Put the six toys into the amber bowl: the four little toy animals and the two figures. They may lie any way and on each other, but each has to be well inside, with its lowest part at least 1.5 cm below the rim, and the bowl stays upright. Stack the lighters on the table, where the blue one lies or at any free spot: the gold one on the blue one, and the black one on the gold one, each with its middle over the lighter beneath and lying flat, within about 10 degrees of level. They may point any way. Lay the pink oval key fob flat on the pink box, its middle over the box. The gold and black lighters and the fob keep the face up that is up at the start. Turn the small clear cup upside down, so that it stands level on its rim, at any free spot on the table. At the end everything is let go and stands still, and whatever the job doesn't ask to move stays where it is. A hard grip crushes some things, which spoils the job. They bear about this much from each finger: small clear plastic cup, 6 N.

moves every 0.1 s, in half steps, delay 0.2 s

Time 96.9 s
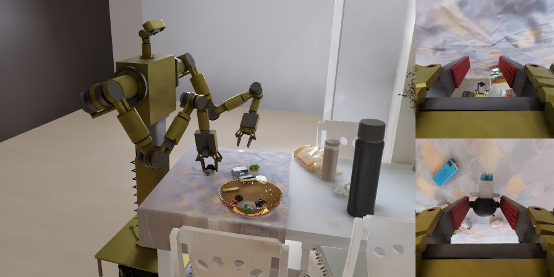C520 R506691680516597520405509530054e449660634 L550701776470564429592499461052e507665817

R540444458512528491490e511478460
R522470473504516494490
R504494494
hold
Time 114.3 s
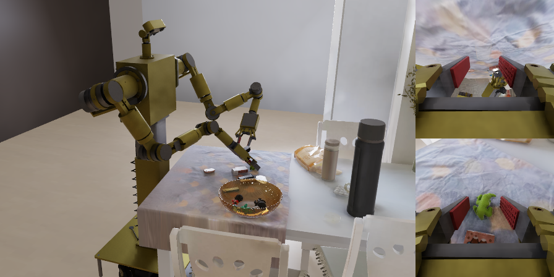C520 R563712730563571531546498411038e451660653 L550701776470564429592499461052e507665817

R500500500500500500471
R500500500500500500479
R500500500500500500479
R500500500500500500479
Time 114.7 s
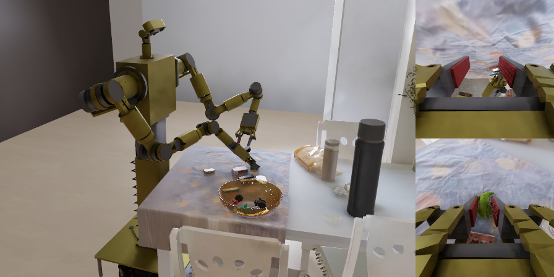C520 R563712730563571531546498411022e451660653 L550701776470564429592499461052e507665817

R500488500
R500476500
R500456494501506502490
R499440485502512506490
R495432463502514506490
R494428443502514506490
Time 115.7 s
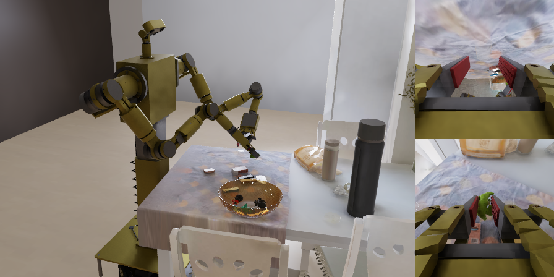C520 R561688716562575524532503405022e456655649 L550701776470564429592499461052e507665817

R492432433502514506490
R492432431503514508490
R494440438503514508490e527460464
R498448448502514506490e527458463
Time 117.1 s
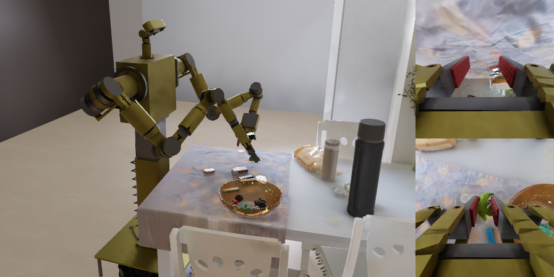C520 R552687660543590500507497400021e460647629 L550701776470564429592499461052e507665817

R495506481
hold
hold
hold
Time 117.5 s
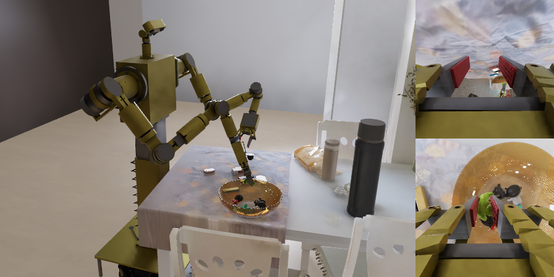C520 R548693646537593495503493400021e457648620 L550701776470564429592499461052e507665817

R503510501
R504520505
R501526502
R500526500e496498482
R498526501e495496481
R499524496
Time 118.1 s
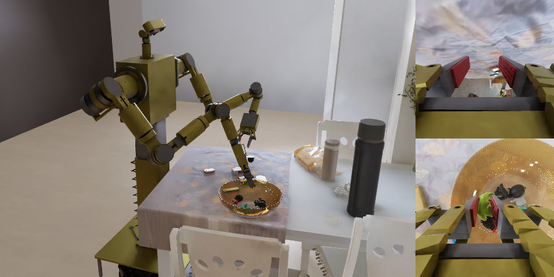C520 R549698648537593496503495400021e456649620 L550701776470564429592499461052e507665817

R499516498
R498512501
R500506500500500500521
R500502500500500500521
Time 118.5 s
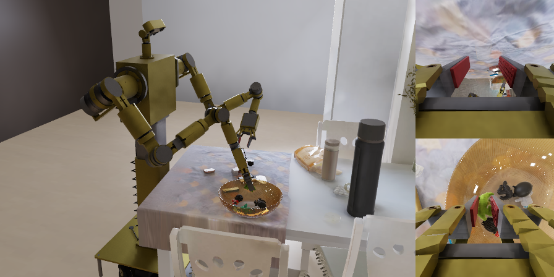C520 R549701647537593496504494400021e455650618 L550701776470564429592499461052e507665817

R500500500500500500519
R500500500500500500506
hold
hold
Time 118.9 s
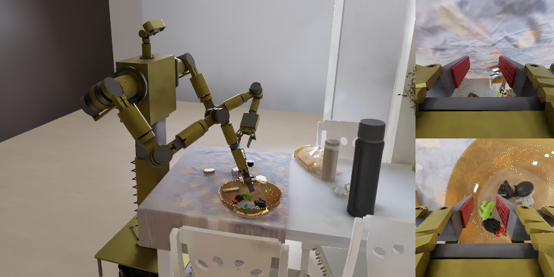C520 R549702647537593496503494400040e455650618 L550701776470564429592499461052e507665817

hold
R497486499
R494474500
R492448503497494491537
R492428503494488483537
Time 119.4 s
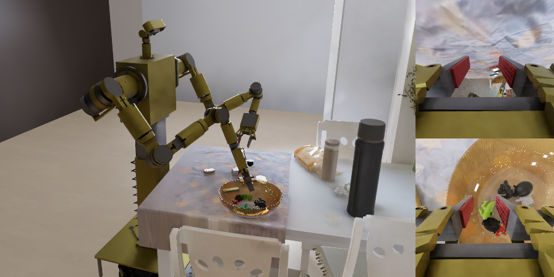C520 R548699647537593496504494400040e455649618 L550701776470564429592499461052e507665817

R504422528494488483526
R517420553495490485508
R519430559495490485500
R518442555495490487500
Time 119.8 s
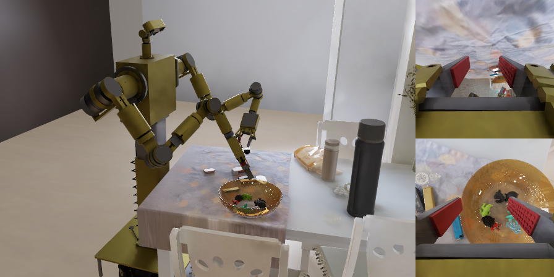C520 R549683652548587495510488401077e456647617 L550701776470564429592499461052e507665817

R509472531498494494500
R503492508
hold
hold
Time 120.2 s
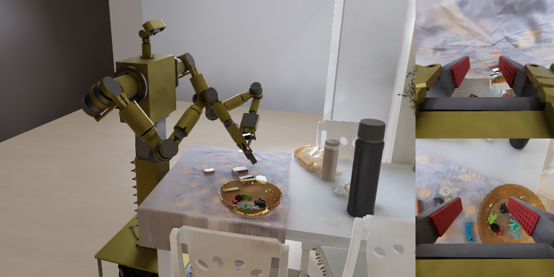C520 R551675660554584496514486402077e460645621 L550701776470564429592499461052e507665817

R507510508501500497500e496510508
R522538530501500496500e489528529
R534572558499500492500e484544555
R540590586498496488500e474556575
R533598603495492487500e466558589
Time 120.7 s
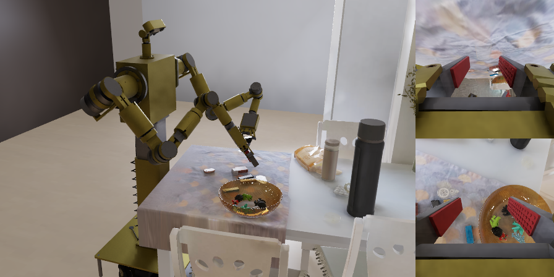C520 R556683665557582495513484402077e457650628 L550701776470564429592499461052e507665817

R524592613493488488500e463552592
R513574617493486486500e461542586
R501556602494486489500e466530570
R498534565495490493500e479518542
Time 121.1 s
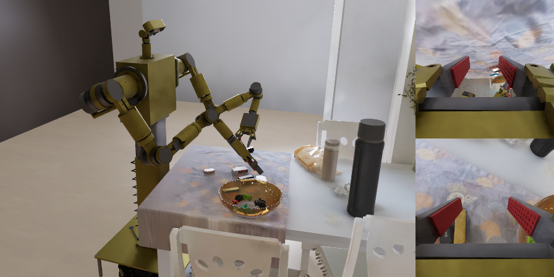C520 R563701688567574496519477404077e451660643 L550701776470564429592499461052e507665817

R496514523e493506515
R498502505
hold
hold
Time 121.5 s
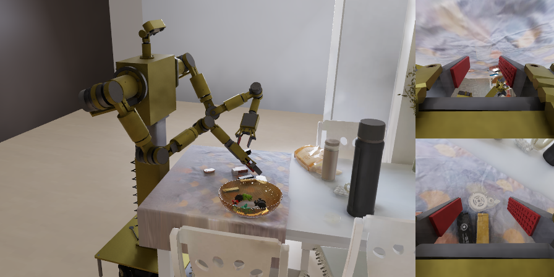C520 R563705697569572497522475406077e447664651 L550701776470564429592499461052e507665817

hold
R503508497500504500500
R508518493500506500500
R508518497
R506516500
R508514499
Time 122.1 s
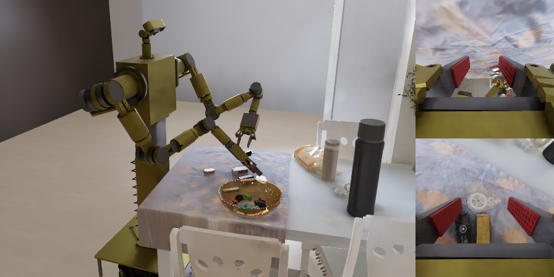C520 R564708696569572496520475405077e447663651 L550701776470564429592499461052e507665817

R508514499
R506512500e495502510
R504508499e495502510
R490504497
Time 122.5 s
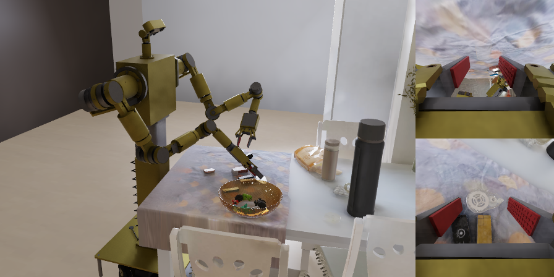C520 R565711696569572495520474405077e447664652 L550701776470564429592499461052e507665817

R479502495
R477500496
R475502496
R475506496511500502500
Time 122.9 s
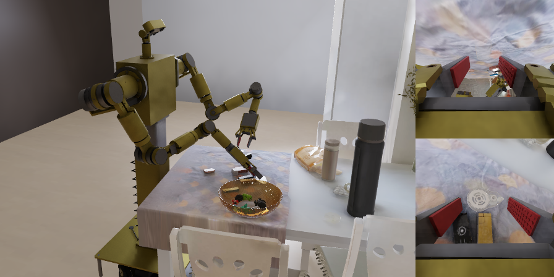C520 R563711696570572496520476405077e444666651 L550701776470564429592499461052e507665817

R475510494521500505500
R477512489522500507500
R476512492523500504500
R492510496518500504500
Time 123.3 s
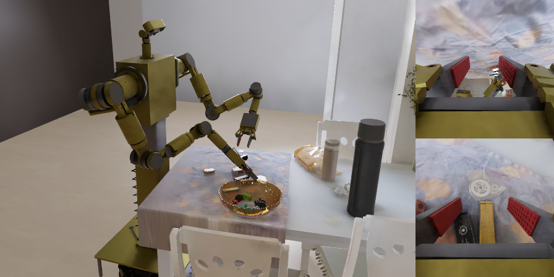C520 R557712695567574505521488403077e440669647 L550701776470564429592499461052e507665817

R508510499515500505500
R499492498509500501465
R483482495502500499465
R489490498500500500466e502498487
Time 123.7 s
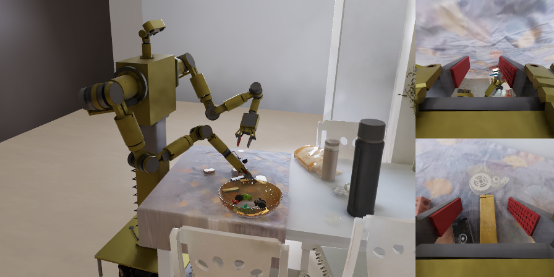C520 R556713695566574514521500402067e437671643 L550701776470564429592499461052e507665817

R498498501500500500486e507496489
hold
hold
hold
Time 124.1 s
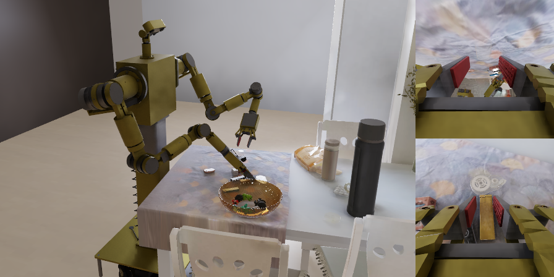C520 R555711695566574514521500402031e437671642 L550701776470564429592499461052e507665817

hold
R500500500500500500493
R500500500500500500493
R500500500500500500494
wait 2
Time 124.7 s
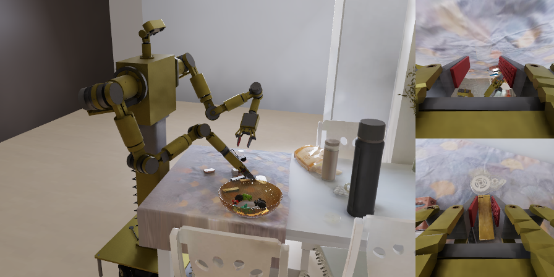C520 R555711695566574514521500402024e437671642 L550701776470564429592499461052e507665817

hold
R500500500500500500495
R500500500500500500495
R500500500500500500495
R499500498500500500506
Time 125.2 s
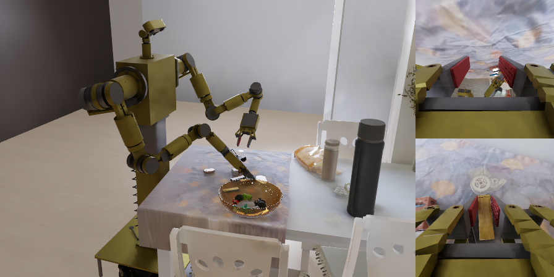C520 R555711695566574514521500402023e437671642 L550701776470564429592499461052e507665817

hold
R500488500
R500476500
R495456493500514500500
R491442486500528500500
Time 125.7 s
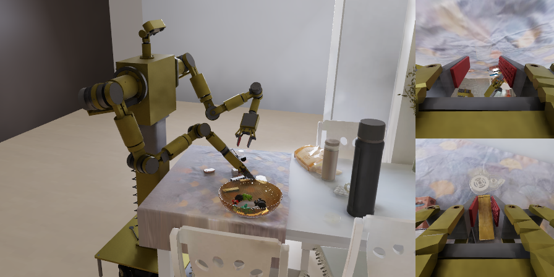C520 R554710694565574514521500402023e438670643 L550701776470564429592499461052e507665817

R495464498500516500500
R499490504
hold
hold
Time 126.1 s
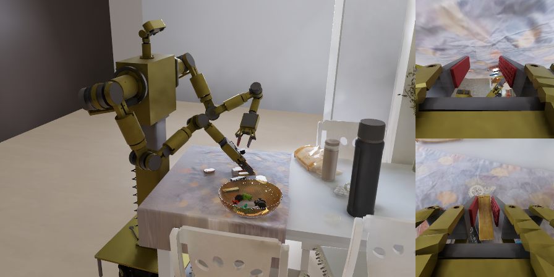C520 R553702693566574506509500400023e439670648 L550701776470564429592499461052e507665817

hold
R491506488500508500500e493504505
R470516458499528503500e480512514
R442522428498548505500e465520526
R420516408499560503500e453524534
R411508409502562499500e450522533
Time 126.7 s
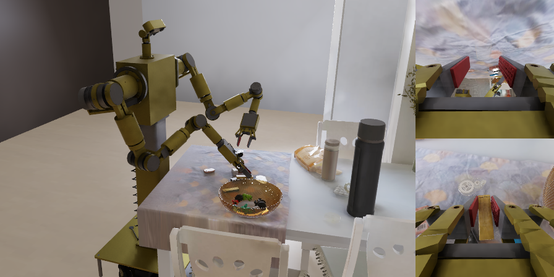C520 R547705682565576490487498401023e435672650 L550701776470564429592499461052e507665817

R417502424501556496500e458518530
R443498455499536496500e473510520
R478500487500512500500e490504508
hold
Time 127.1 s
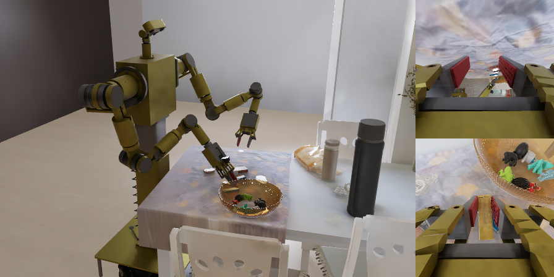C520 R530706666557574465449498414023e428675655 L550701776470564429592499461052e507665817

hold
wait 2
R506508498
R513514495
R511512494
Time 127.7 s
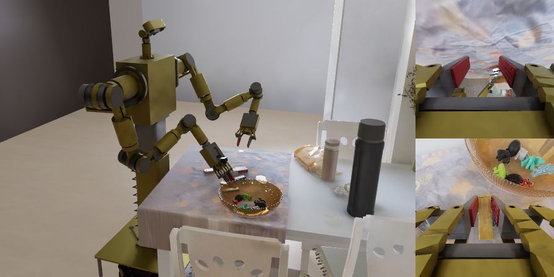C520 R530706666557574465449499414023e427676656 L550701776470564429592499461052e507665817

R505510496
R503510497
R503508497
R503504497500500500514
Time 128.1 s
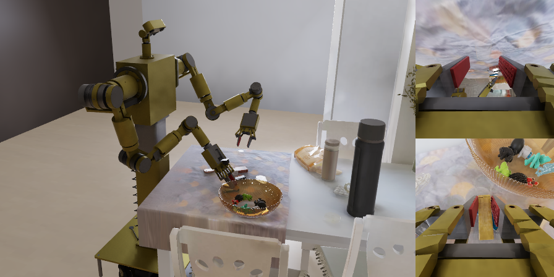C520 R532708666557574465449499414023e427675656 L550701776470564429592499461052e507665817

R502502499500500500514
R500500500500500500511
hold
hold
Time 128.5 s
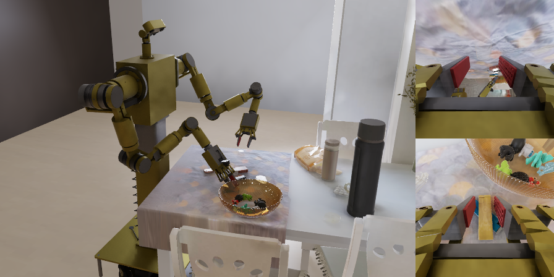C520 R532709665557574465449499414035e427676656 L550701776470564429592499461052e507665817

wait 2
R497492503
R491484505
R484470510
R480458514
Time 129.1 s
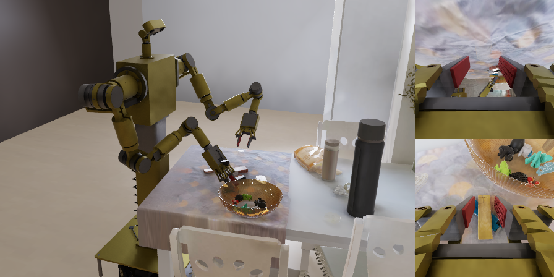C520 R531707665557574465449499414035e427675656 L550701776470564429592499461052e507665817

R473446518
R469438520
R485446523501486504508
R500454523502474510508
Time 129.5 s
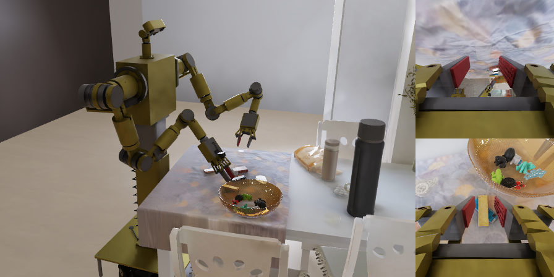C520 R525696668557574465449498414035e429674659 L550701776470564429592499461052e507665817

R504472511501486504506
R503490503
hold
hold
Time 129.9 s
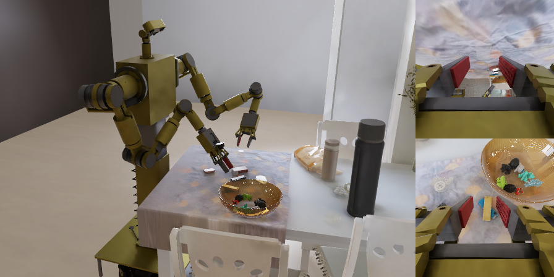C520 R525690672557577472459497409042e432672660 L550701776470564429592499461052e507665817

hold
R503502503501496502500e504498499
R510510511498490505500e511496494
R520518520495480510500e519492489
R526526531495470515500e526488484
R528530537495466515500e531484480
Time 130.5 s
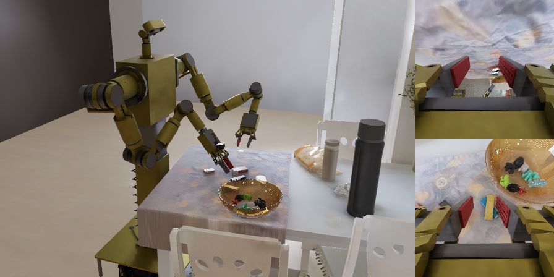C520 R527692675556579476467495406042e434671659 L550701776470564429592499461052e507665817

R529534538495462517500e535482474
R526534542497458520500e542476474
R524530542499458520500e542474474
R518528544502460518500e540472475
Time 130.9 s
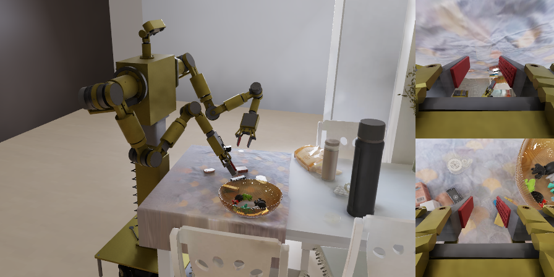C520 R533700684550586490498489401042e441668654 L550701776470564429592499461052e507665817

R514522538504462516500e537472474
R510514535505466513500e533472475
R507508531507472512500e531474480
R505504526506476511500e524478485
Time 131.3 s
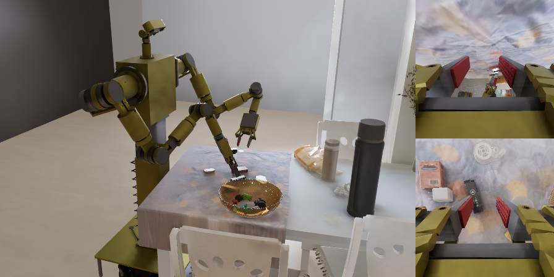C520 R536705694539592506529494405042e449662649 L550701776470564429592499461052e507665817

R502500518505482507500e517484488
R502498510503490503500e509492490
Re502498495
hold
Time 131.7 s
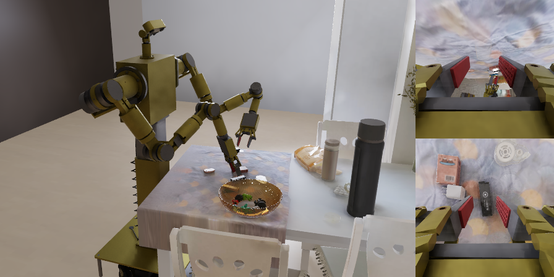C520 R536706699532594515543499410042e453658646 L550701776470564429592499461052e507665817

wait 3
R501510497500490500500
R504520494500482500500
R505520496500490500500e511486455
R504518499e516482456
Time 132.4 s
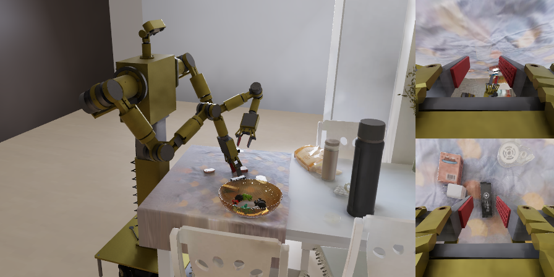C520 R537708698531594517550500413042e454657644 L550701776470564429592499461052e507665817

R504516494
R504516499
R503514501500500500491e510484475
R501510502500500500491e514480469
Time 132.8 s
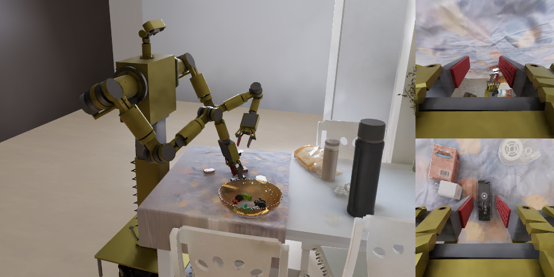C520 R538711698531593518550500413042e456655638 L550701776470564429592499461052e507665817

R502504495498500501484
R502502499500500500492
R502500499500500500495
hold
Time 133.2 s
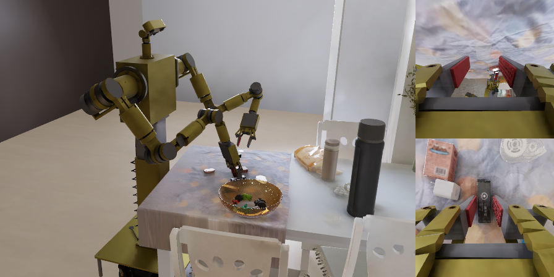C520 R538713698531593518550500413023e457653635 L550701776470564429592499461052e507665817

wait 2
R498500501500500500495
R500500500500500500495
R500500500500500500495
R500500500500500500505
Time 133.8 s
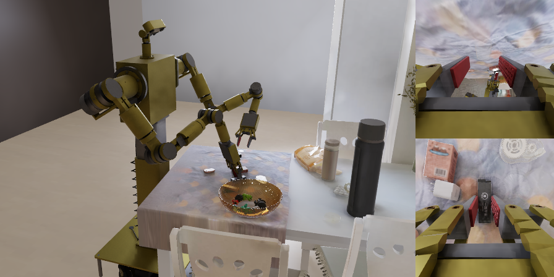C520 R538713698531593518550500413023e457653635 L550701776470564429592499461052e507665817

hold
R500490500
R500482500
R501464502
R501450502
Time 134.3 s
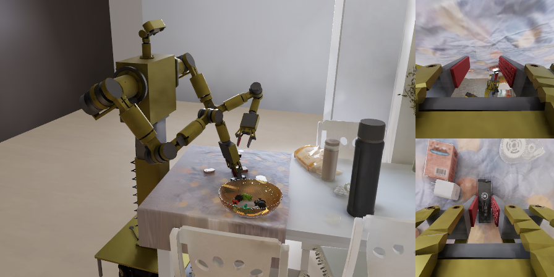C520 R538712698531594517550499413023e458652635 L550701776470564429592499461052e507665817

R498450494501514497500e514480493
R495454485499528498500e509490501
R497474491500514500500
R499496498
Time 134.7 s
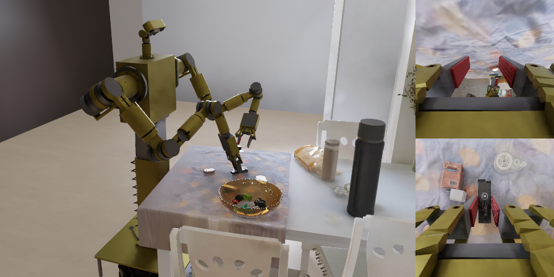C520 R537701695533594513540499408023e460649634 L550701776470564429592499461052e507665817

hold
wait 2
R499502496500504500500e499502503
R495504487498514501500e498506505
R491508476499526503500e495508508
